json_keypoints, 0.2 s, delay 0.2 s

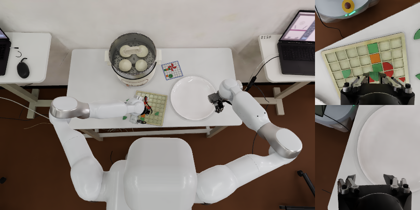R 448 -368 130, 0 0 -100, 94 35 0, 70. L 437 58 40, 24 -9 -97, 37 93 0, 24. Camera 49 -21 1396, 30 0 -95, 2 -100 1
{"right": {"points": [447.3, -368.1, 250.2, 405.4, -384.1, 130.1, 489.6, -352.3, 130.2]}, "left": {"points": [408.3, 69.3, 156.1, 444.9, 78.2, 40.1, 428.6, 37.9, 40.0]}}

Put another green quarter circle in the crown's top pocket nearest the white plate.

{"right": {"points": [447.2, -368.2, 250.1, 405.1, -384.0, 130.1, 489.5, -352.4, 130.2]}, "left": {"points": [387.4, -33.4, 149.9, 420.6, -18.3, 33.9, 414.7, -57.7, 33.9]}}
